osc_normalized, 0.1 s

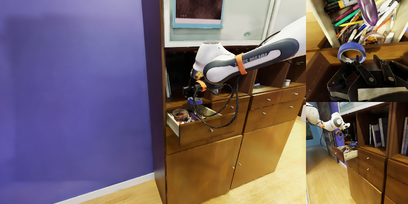R 675 187 41, 46 -6 -89, 13 99 0, 50. Camera 75 639 281, 90 -29 -34, -33 -94 -6

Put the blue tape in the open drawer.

[0.005, 0.000, -0.015, 0.000, 0.000, 0.000, -0.15]
